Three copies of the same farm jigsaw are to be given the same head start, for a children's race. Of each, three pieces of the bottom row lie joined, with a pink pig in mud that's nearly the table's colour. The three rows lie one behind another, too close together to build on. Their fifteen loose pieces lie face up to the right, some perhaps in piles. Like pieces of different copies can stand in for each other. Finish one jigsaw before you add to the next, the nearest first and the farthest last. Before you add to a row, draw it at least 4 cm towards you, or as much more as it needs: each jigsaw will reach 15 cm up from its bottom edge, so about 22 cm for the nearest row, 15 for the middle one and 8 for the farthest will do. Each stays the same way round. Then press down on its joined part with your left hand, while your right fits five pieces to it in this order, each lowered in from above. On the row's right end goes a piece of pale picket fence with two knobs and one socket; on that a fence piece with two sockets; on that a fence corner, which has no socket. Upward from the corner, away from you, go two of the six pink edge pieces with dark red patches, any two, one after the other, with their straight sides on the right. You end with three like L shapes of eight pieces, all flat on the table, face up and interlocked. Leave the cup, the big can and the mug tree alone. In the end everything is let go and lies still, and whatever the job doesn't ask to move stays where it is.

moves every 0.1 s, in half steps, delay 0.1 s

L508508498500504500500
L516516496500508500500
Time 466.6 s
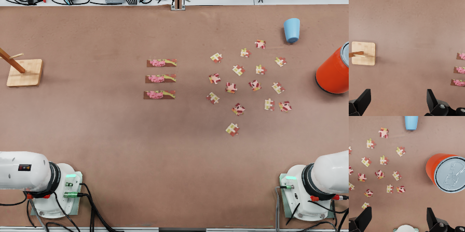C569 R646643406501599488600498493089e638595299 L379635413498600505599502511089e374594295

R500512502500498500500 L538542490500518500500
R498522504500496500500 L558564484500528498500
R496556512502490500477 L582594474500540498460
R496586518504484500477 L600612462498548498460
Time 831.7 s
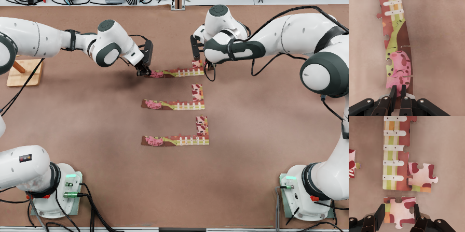C569 R542753419501600500479500598051e609630338 L467759410537593497491500400012e367635347

R456504560498388502490 L496508496
R458504560498390502490 L496508496
R458504560498390502490 L496508496
R458504560498390502490 L496508496
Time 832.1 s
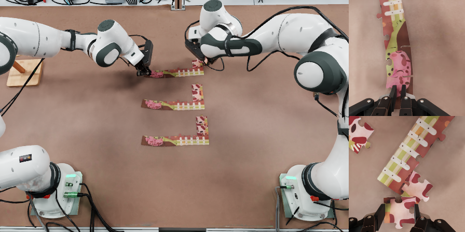C569 R538753426502600500429501571051e609638342 L467759410537593497491500400012e367635347

R460504558496392504490 L496508496
R460506556496396504490 L496508496
R466506548496412504490 L496508496
R470506542498428504490 L496508496
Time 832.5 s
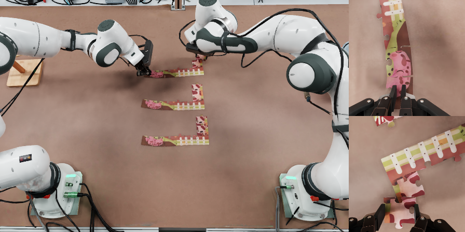C569 R534753432502600500403501524051e607647345 L467759410537593497491500400012e367635347

R476508532498450502490 L496508496
R480508522498468502490 L496508496
R482510514500482502490 L496508496
R484512510500488500490 L496508496
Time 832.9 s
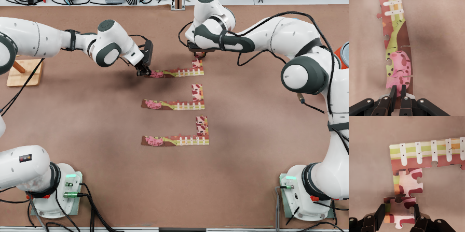C569 R532754436501600500400501501051e606653347 L467759410537593497491500400012e367636347

R486514506500490500490 L496508496
R486516506500492500490 L496508496
R486514506500492500490 L496508496
R488512508500494502490 L496508496
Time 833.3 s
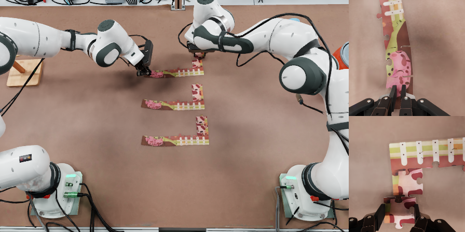C569 R532756436501600500400501499051e605655347 L467759410537593497491500400012e367636347

R488508510500494502490 L496508496
R488504510500494502490 L496508496
R486502510500494502490 L496508496
R486502508500494502490 L496508496
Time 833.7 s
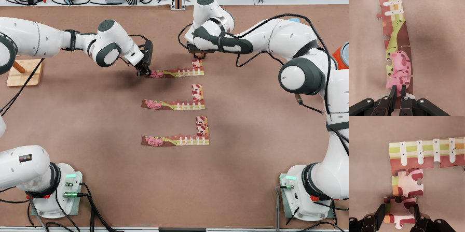C569 R532757436501600499400501499051e605656347 L467759410537593497491500400012e367636347

R486502506500494502490 L496508496
R488502504 L496508496
R492502504 L496508496
R496500502 L496508496
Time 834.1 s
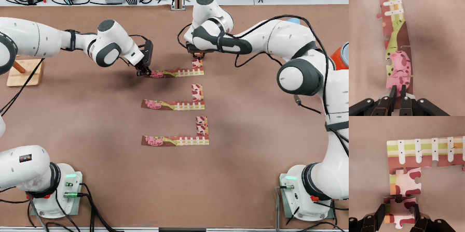C569 R531757437500600500400500497051e604657347 L467759410537593497491500400012e367636347

L496508496
L496508496
L496508496
L496508496
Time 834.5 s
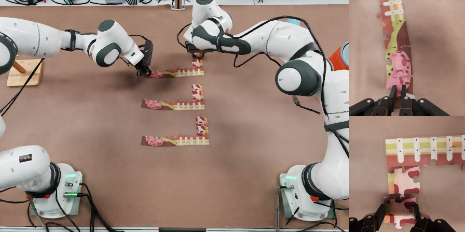C569 R530757437500600499400500496051e604658347 L467759410537593497491500400012e367636347

L496508496
L496508496
R500502498 L496508496
R498504496 L496508496
R496508496 L496508496
R494510496 L496508496
R492512496 L496508496
R494512498 L496508496
R494508500 L496508496
R496506504 L496508496
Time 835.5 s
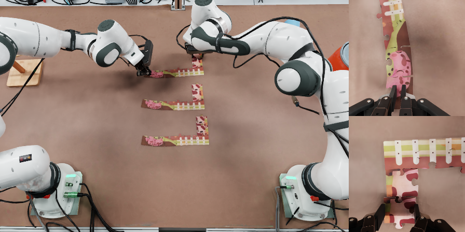C569 R530758436500600499400500496051e603659347 L467759410537593497491500400012e367636347

R496504504 L496508496
R498504504 L496508496
R498504504 L496508496
R498502504 L496508496
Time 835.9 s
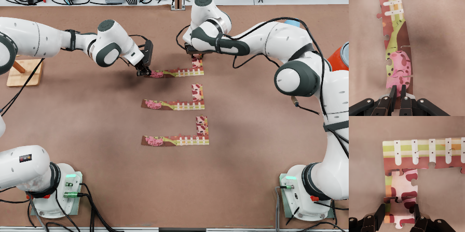C569 R529759436500600499400500496051e603659347 L467759410537593497491500400012e367636347

R498502504 L496508496
L496508496
L496508496
L496508496
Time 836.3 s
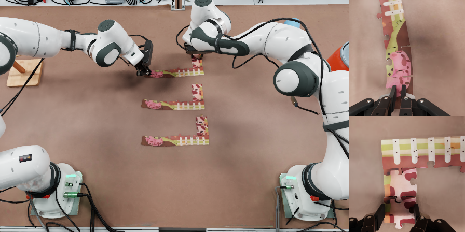C569 R529759436500600499400500496051e603660347 L467759410537593497491500400012e367636347

L496508496
L496508496
L496508496
L496508496
L496508496
R500502500500500500514 L496508496
R500506500500500500505 L496508496
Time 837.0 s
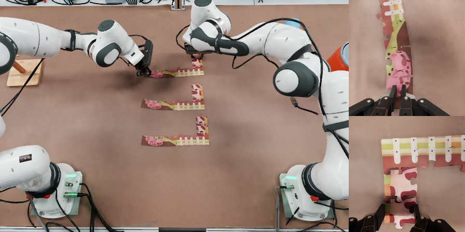C569 R529759437500600499400500496051e602660347 L467759410537593497491500400012e367636347

R500506500500500500505 L496508496
R500506500 L496508496
R498504498 L496508496
R496502500 L496508496
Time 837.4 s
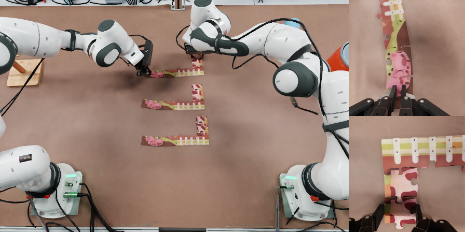C569 R529759437500600499400500496056e602660347 L467759410537593497491500400012e367636347

R494502500 L496508496
R494500500 L496508496
R494500500 L496508496
R494500500 L496508496
R494500500 L496508496
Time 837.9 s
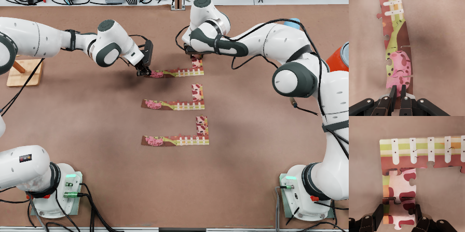C569 R528760436500600499400500496056e602661347 L467759410537593497491500400012e367636347

R494500500 L496508496
R496500500 L496508496
L496508496
L496508496
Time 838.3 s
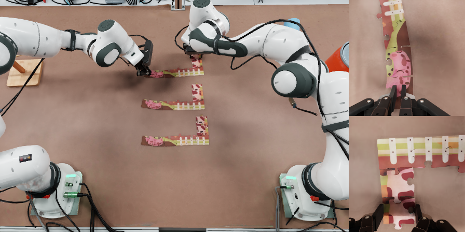C569 R528760436500600500400500496056e602661347 L467759410537593497491500400012e367636347

L496508496
L496508496
L496508496
L496508496
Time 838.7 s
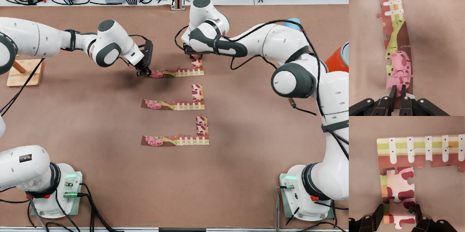C569 R528760437500600500400500496056e601662347 L467759410537593497491500400012e367636347

L496508496
L496508496
L496508496
L496508496
L496508496
L496508496
R500476500500500500506 L496484496
R500450500500500500506 L496458496
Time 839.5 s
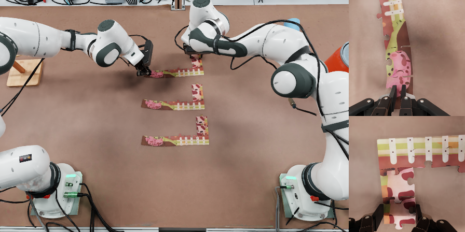C569 R528760436500600500400500496056e601661346 L467759410537593497491500400012e367635347

R500412498500500500506 L496418496
R500380494 L498382498
R502374490498500500527 L494370498502500504540
R504380486498500500527 L486374494504500508540
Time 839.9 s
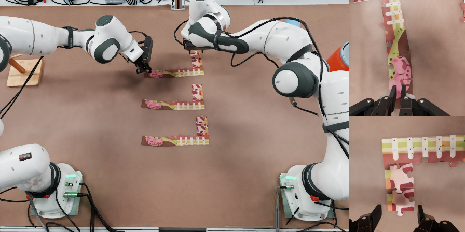C569 R527750438501600501400501496063e601658346 L468752410539592495490498400012e365634346

R514422480496500502526 L480410490504500512540
R524460476494500502513 L478444484504498514540
R542490466494500504500 L472470478504498518540
R558502456492500504500 L470484474504498520539
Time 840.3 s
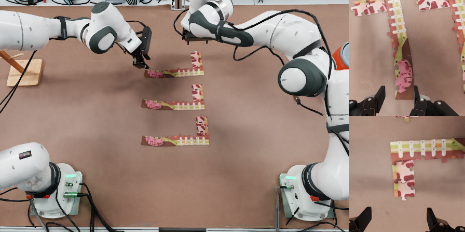C569 R529737439502600503400502496089e603651345 L467740411536593495490499401056e363627342

R564500452494500504500 L466488472504496524527
R566494448494500504500 L464486474506496528515
R554488450494500504500 L460484478508496532500
R540488452494500504500 L456482480510496534500
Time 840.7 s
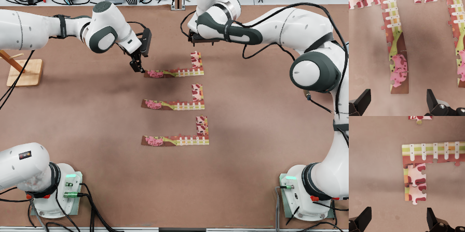C569 R536739437502600502400502496089e609645345 L464740408530595493488497401089e365625341

R524490458496500504500 L454480484512494536500
R512492464 L452480486514494536500
R506494468496500506500 L452480488514496536500
R504494472496500506500 L452480488514496536500
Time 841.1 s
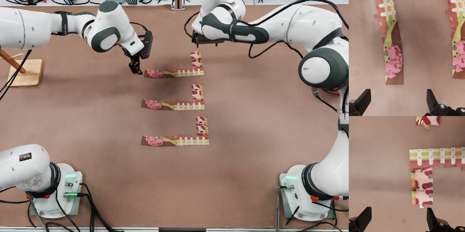C569 R540738435503600501400503496089e612640344 L460740406519598493489495401089e369622339

R506494474496500506500 L454480490514496532500
R506494476496500506500 L458480492514496530500
R508496474 L464478496514496524500
R508506470 L468478498514496520500
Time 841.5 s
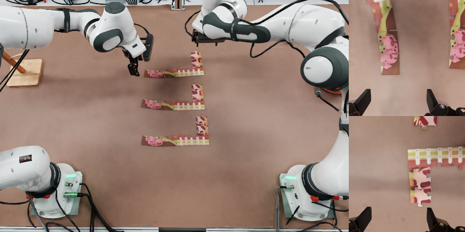C569 R539736435500600502400500497089e613639344 L457741404508600494489495401089e372619337

R504516470 L474478500512496516500
R500522476 L476480502512496514500
R498518486 L480480502512494512500
R498512496 L482480502512494512500
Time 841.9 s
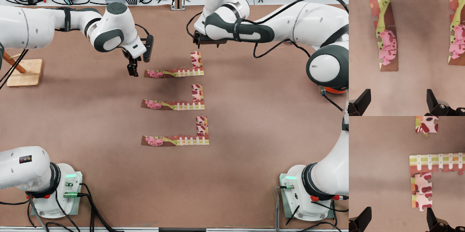C569 R540736432500600500400500497089e615636343 L455741404505600494489495401089e373618336

R498504504 L484478502512496512500
R498500508 L486478500512498510500
R498498508 L488478502510498508500
R498498508 L488480504508498504500
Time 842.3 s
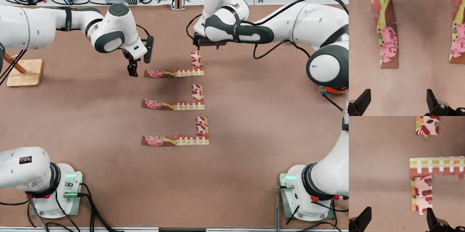C569 R540737431500600499400500496089e615636343 L454740404501600497490497400089e375617335

R498500508 L492486506
R498500508 L496496504
R498500508 L502504502
R498500506 L506508500
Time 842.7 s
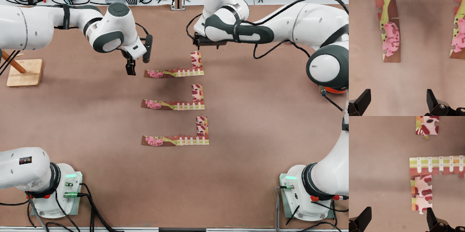C569 R540737431500600499400500496089e615636343 L452737404498600501491501400089e376614331

R498502504 L508508500
R498504502 L508506502
R498506500 L508504502
R498506500 L508504502
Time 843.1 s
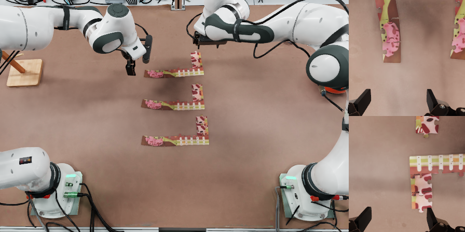C569 R540737432500600500400500496089e615636343 L452737404499600501491501400089e376614331

L506504500
L506504500
L506502500
L506500500
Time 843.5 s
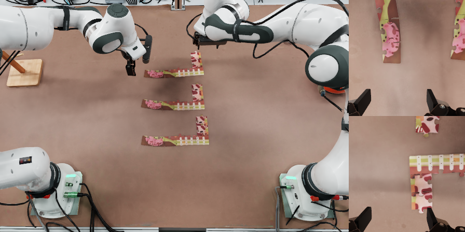C569 R540737432500600499400500496089e615637344 L452738404500600501491501400089e376614332

L506498502
L504496504
L504496504
L502498504
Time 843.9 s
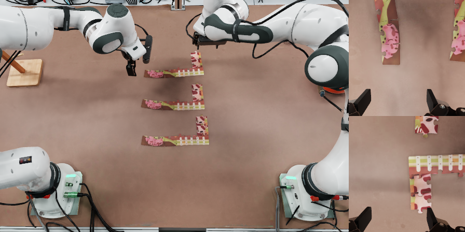C569 R540737432500600499400500496089e614637343 L453738404500600500491500400089e375615332

hold
hold
hold
hold
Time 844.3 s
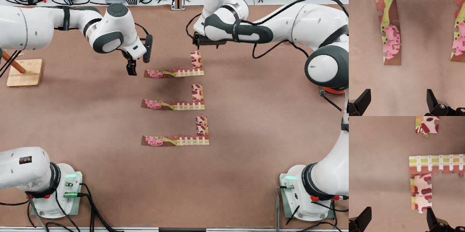C569 R540737432500600499400500496089e614637343 L453738404501600500492501400089e375615332

hold
hold
hold
hold
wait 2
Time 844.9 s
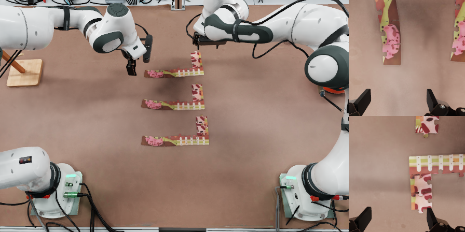C569 R540737432500600499400500496089e614637343 L453738404501600500492500400089e375615333

hold
hold
hold
hold
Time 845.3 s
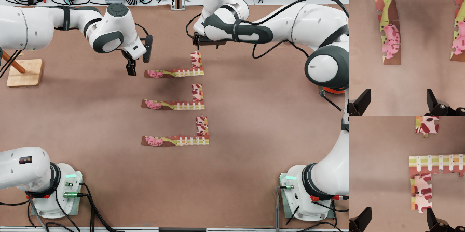C569 R540737432500600499400500496089e614637343 L453738404500600500491500400089e375615333

hold
hold
hold
hold
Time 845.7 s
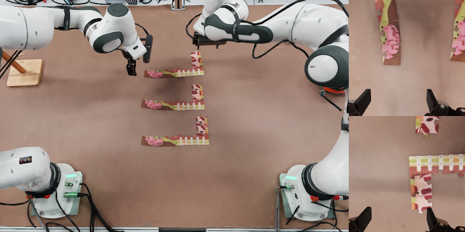C569 R540737432500600499400500496089e614637343 L453738404500600500491500400089e375615333

hold
hold
hold
hold
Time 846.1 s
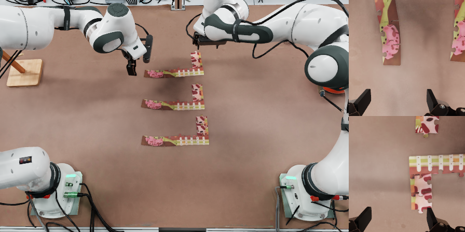C569 R540737432500600499400500496089e614637343 L453738404500600500491500400089e375615333

done
